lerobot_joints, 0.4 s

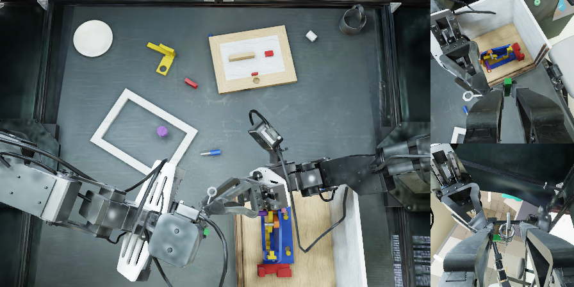R joints 9 3 44 -5 -60 80, -104 14 273, -24 95 20, 18 24 -95, 29. L joints -19 -8 7 4 46 -2, -138 27 305, -19 -68 -71, -95 31 -5, 7. Camera -122 3 857, 20 0 -98, 1 -100 0
{"right_j1.pos": 8.7, "right_j2.pos": 3.1, "right_j3.pos": 44.3, "right_j4.pos": -5.3, "right_j5.pos": -59.9, "right_j6.pos": 79.9, "right_grip.pos": 48, "left_j1.pos": -19.1, "left_j2.pos": -7.8, "left_j3.pos": 7.1, "left_j4.pos": 3.6, "left_j5.pos": 46.0, "left_j6.pos": -1.6, "left_grip.pos": 11}

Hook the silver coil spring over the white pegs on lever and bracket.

{"right_j1.pos": 8.6, "right_j2.pos": 3.6, "right_j3.pos": 44.0, "right_j4.pos": -5.8, "right_j5.pos": -60.1, "right_j6.pos": 80.3, "right_grip.pos": 21, "left_j1.pos": -18.9, "left_j2.pos": -7.9, "left_j3.pos": 5.9, "left_j4.pos": 3.9, "left_j5.pos": 45.6, "left_j6.pos": -2.0, "left_grip.pos": 1}
